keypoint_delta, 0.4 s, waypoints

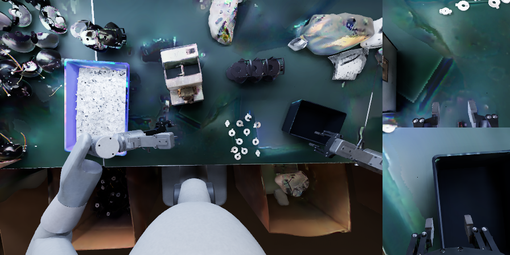R 466 635 -105, -38 90 23, 32 -11 94, 40. L -77 642 -77, 67 74 7, 12 -1 -99, 37. Camera 734, -1 100 -9, 100 1 0

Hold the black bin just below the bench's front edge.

R497534498503499500499502492 L669527542483505471507504462
